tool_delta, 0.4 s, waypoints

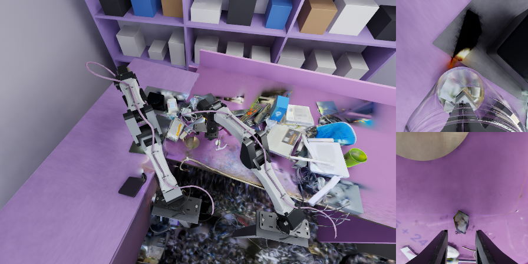R 72 828 481, 0 100 2, 8 -2 100, 23. L -315 711 609, -14 94 30, 86 -4 51, 1. Camera 831, 0 85 53, 100 0 0

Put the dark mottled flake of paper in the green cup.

R499500519502498500497 L504503491499506500515
